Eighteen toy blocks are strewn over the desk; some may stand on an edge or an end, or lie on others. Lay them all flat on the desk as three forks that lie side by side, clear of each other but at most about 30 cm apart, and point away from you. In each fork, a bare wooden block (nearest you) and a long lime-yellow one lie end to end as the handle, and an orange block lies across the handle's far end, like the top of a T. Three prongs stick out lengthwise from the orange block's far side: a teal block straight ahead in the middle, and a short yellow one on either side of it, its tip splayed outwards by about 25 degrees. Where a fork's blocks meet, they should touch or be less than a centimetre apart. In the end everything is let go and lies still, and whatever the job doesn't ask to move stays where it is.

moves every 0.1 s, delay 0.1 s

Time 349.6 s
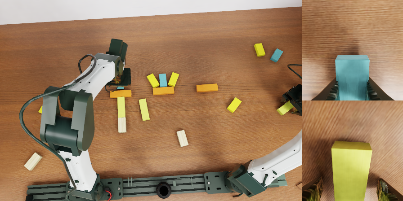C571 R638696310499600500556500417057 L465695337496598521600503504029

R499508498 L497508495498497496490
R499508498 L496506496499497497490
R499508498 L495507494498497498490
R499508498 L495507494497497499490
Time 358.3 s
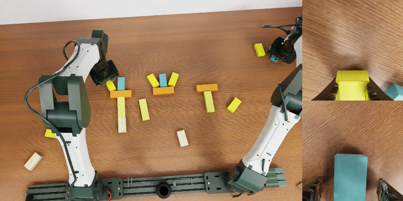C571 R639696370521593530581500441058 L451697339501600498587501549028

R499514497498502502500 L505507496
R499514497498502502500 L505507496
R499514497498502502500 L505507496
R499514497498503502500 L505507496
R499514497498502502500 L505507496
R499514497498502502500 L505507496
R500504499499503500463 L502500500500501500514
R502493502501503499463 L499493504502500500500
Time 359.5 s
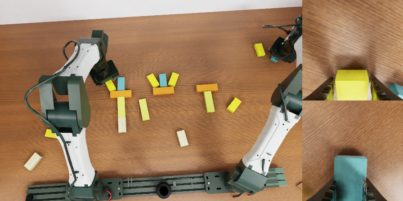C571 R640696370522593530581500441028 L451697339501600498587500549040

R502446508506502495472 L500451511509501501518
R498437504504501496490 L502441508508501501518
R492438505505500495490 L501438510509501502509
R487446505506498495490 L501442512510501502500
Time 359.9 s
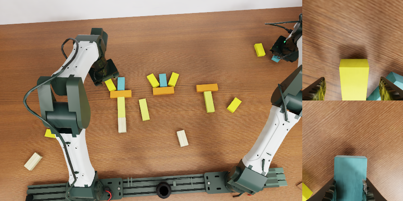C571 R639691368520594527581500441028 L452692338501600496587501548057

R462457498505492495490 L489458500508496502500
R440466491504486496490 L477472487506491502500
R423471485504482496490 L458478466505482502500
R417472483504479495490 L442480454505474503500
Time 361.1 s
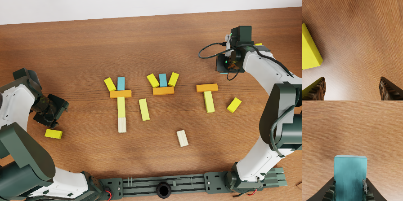C571 R571684349505592538600496494028 L409685294501600497536502593057

R459502490504490498490 L461505466501483505500
R476511493502494498490 L476511477499491504500
R492512498501499500490 L488513490500496502500
R500516499500501502490 L494516495501498500500
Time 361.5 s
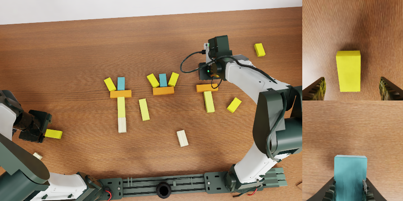C571 R556688345500592540600496508028 L398689284500600498517502599057

R502520495498501502490 L495515496
R502523490495501502490 L496513497502498500500
R502519490495501502490 L496510498
R501515493497501502490 L496509498501498500500
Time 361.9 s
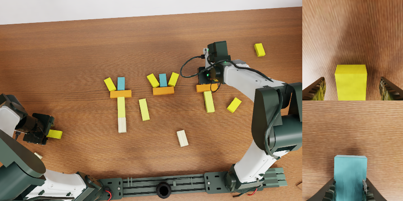C571 R557694343499593537600498508028 L397696283501600498516501599057

R501510496 L496504498
R501509494497501501490 L496503497
R501510493497501500490 L497503497
R501509493497501500490 L496503497
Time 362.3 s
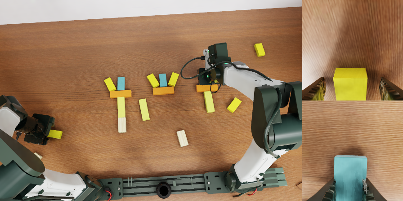C571 R556696343497593537600500508028 L397697283502600500515500599057

R501509493497501500490 L496503496
R502509493497501500490 L496503496
R502509493497501500490 L497503497
R501509493497501500490 L497503496
R501509493497501500490 L497503496
R502509493497501500490 L497503496
R501502498499501500514 L495499498501498502463
R500495502501501500500 L493495500501498503463
R500493503501501500511 L493494501502498502482
R501491505 L493492501502499503493
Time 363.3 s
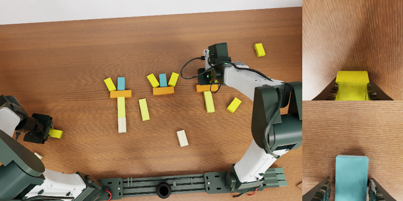C571 R556696343496593537600501508041 L396697284501600500515500599028

R501476509505501500508 L492479502504499505472
R500462513509501500508 L491466503506498507472
R499453511508501499513 L491454504506499507473
R498445509507501498509 L491447505505500508490
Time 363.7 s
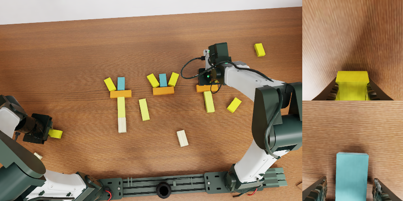C571 R556694342496593536600501508051 L397694283500600500515500599028

R495447504506500498505 L495450512505504508490
R492452500506499498500 L502455516504508507490
R484468475500498497500 L525470525503520505490
R476480454496496497500 L543483532502529504490
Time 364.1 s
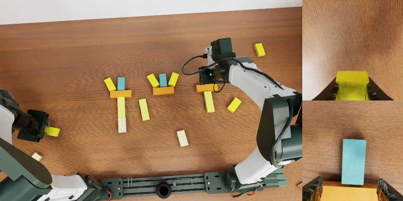C571 R555686338497594533600500509057 L400685285500600500521500598028

R471487437493496497500 L555487545503538505490
R471491428491497496500 L558489551504542505490
R471491429492497496500 L560489553504544505490
R471490430494498497500 L560489554504544505490
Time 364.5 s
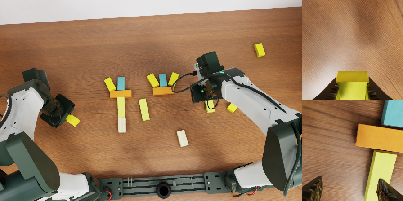C571 R545685315497598519598499519057 L421684299500600500560500580028

R471491430494499498500 L560488553505544505490
R470492429493499498500 L560487552505545505490
R472497437494501499500 L560485554505545505490
R475502444494502499500 L561484557505546505490
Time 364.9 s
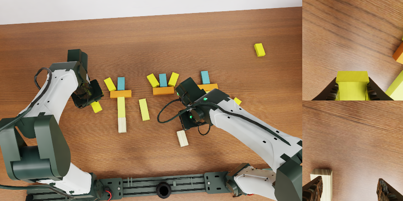C571 R534684290500600508596498529057 L444685315500600502591499542028

R484510462496504499500 L562484558505546505490
R490515477497505499500 L563483560505547505490
R496517491498507500500 L557488556505543504490
R498519499499506500500 L551494553505540504490
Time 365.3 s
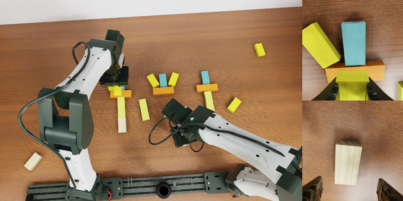C571 R529688277501600501596498529057 L468684333499600502600501493028

R500519500499505500500 L533500539505529503490
R500517500499504500500 L519504528506519503490
R501515499499503500500 L503509512503509501490
R501513500499503500500 L495512505500503500490
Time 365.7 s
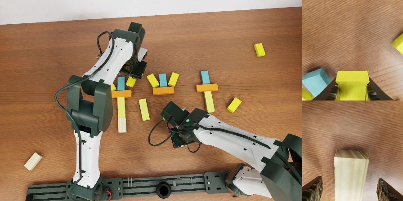C571 R528695277500600500596500527057 L480690342499600502594502465028

R502507500500503500500 L491514500498501499490
R501503501 L490517494496499500490
R502503501 L490515495496499500490
R502503500 L490511497497498499490
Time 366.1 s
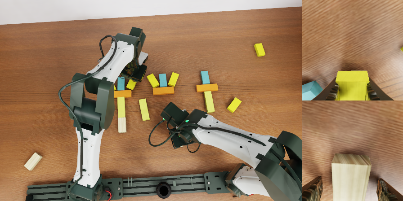C571 R528697277500600499596500526057 L479696341499600498593501462028

R502503500 L491506499
R502503500 L491509498498498500490
R502503501 L491509498
R502503500 L491509498
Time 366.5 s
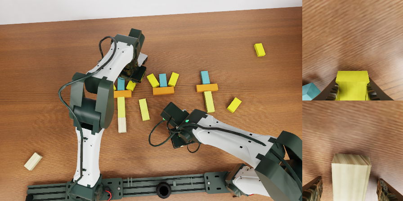C571 R528697277500600499597500526057 L479697340499600498593500463028

R502503500 L491509498
R502503500 L491508498
R502503500 L491508498
R502503500 L491509498
R502503500 L491509498
R502503500 L491508498
R500500502501502500463 L492501502500499500514
R498497504501502501463 L494493506502499500505
R497495504501502501481 L494491507503499500510
R495494505502502502492 L492489509504499501500
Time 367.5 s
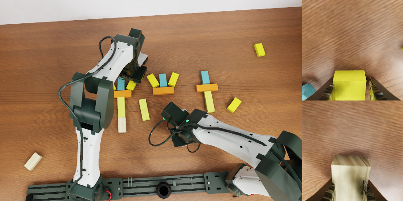C571 R528697277500600499597500526029 L480697340501600497593498463036

R494483506505501504471 L493477512507499500500
R493472507507501506471 L494464515510499499500
R493463507507501505471 L495455512509499501519
R493459507507500503490 L495446508508500502519
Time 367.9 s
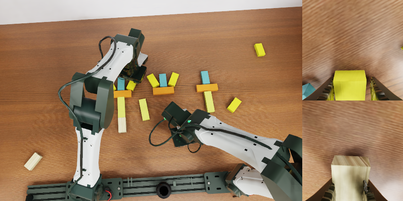C571 R529694277498600501597502526029 L480697340501600497593498462044

R498466513505501501490 L496450509507500503509
R504471519505503501490 L498459511508500502500
R525483522503504498490 L502467498509493502500
R542490524502505497490 L506470481508488502500
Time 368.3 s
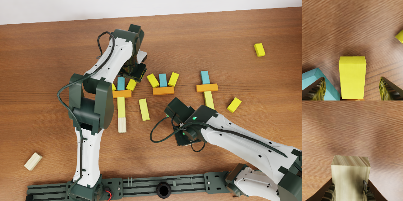C571 R532687277500600499597500523029 L479692339499600495593499463057

R551490532502505497490 L516471455508475502500
R556491536502504496490 L525471440510465501500
R554493534503502497490 L527475435510459500500
R549495533503500497490 L524480439510457499500
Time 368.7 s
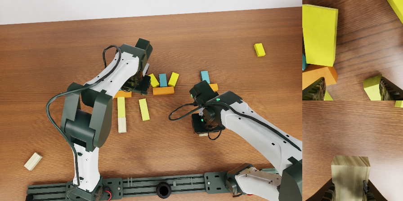C571 R548686286501600497600499510029 L485690322497600496598502481057

R534501521502497497490 L514486462509464499500
R522507511501496497490 L506490480508473499500
R509511509501496499490 L500501497505481499500
R504516506500498500490 L497510502502487499500
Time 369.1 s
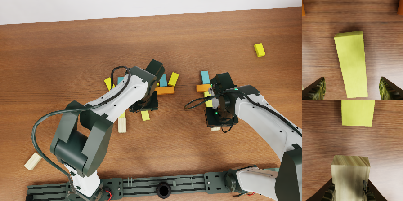C571 R559689291502600496600499508029 L490691307497600498599503510057

R502518507500500501490 L498510504502491498500
R501517509502501501490 L497513502500494498500
R501514509 L497512500499495498500
R501513506501501501490 L497509503500496498500
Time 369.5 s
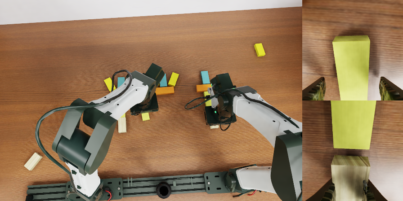C571 R559695295501600498600499508029 L490696307498600499599502517057

R501508503 L496504503501496499500
R501503501 L496504502501496500500
R501503500 L495504501500497500500
R501503499 L495504501
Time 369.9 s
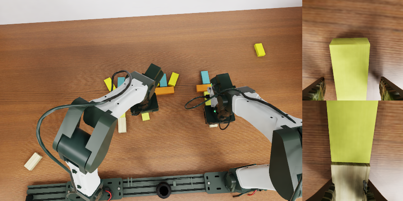C571 R559696296500600499600500507029 L491697307500600498598500519058

R501503499 L495504501
R501503499 L495504501
R501503499 L495504501
R501503499 L495504501
R501503499 L495504501
R501503499 L495504501
R501500501500500500514 L495504501
R500497503501500500500 L495504501
R500495505502500500511 L495504501
R504494506503500497500 L495504501
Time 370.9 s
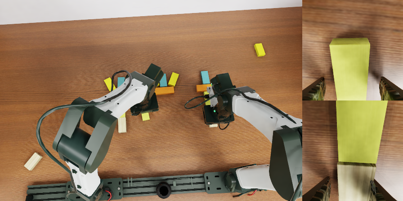C571 R558696296497600499600503508041 L491697307500600498598500519058

R504483508506500498507 L495504501
R503473510509500498508 L495504501
R503464510509500497513 L495504501
R503460510508499496509 L495504501
